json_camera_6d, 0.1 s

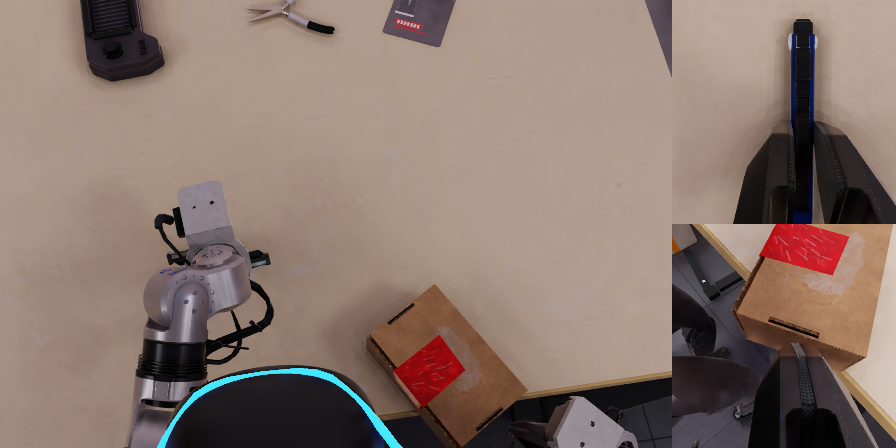R 184 209 711, -67 -15 73, 53 -77 34, 0. L -142 25 864, -16 -19 97, 97 -23 11, 13. Camera 815, 0 -40 -92
{"right": {"position": [0.184, 0.209, 0.711], "rotation": [-0.512, -0.615, -0.599, 0.535, -0.774, 0.338], "gripper": 0.000}, "left": {"position": [-0.142, 0.025, 0.864], "rotation": [-0.206, -0.954, -0.217, 0.966, -0.234, 0.113], "gripper": 0.013}}

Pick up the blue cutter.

{"right": {"position": [0.184, 0.209, 0.711], "rotation": [-0.511, -0.616, -0.599, 0.536, -0.774, 0.338], "gripper": 0.000}, "left": {"position": [-0.133, 0.022, 0.858], "rotation": [-0.193, -0.957, -0.215, 0.970, -0.219, 0.103], "gripper": 0.000}}
